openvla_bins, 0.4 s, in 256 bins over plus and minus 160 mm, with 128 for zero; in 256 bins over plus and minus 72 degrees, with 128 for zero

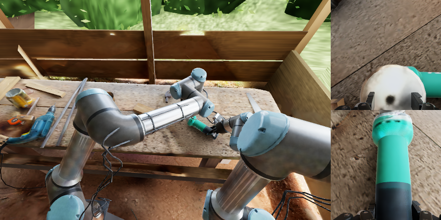R 285 143 1005, -39 32 86, 62 -60 50, 52. L 152 3 994, -4 58 81, 79 52 -33, 56. Camera 890, 0 -64 -77

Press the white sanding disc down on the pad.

128 128 128 128 128 128 36 128 130 131 128 128 128 162
